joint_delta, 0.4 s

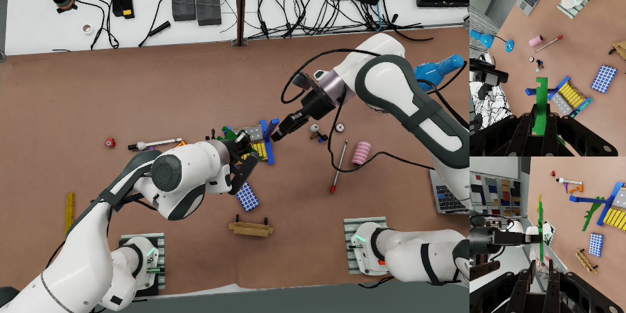R joints 16 3 13 -102 56 93 -9, 390 -63 475, -46 70 -55, 21 -51 -83, 27. L joints -33 -14 -16 -124 -15 142 89, 369 30 437, 24 -49 -84, -67 54 -51, 20. Camera 237 72 1203, 14 -1 -99, -7 -100 0

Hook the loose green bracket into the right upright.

R500500500500500500500499 L497538500549499487514480
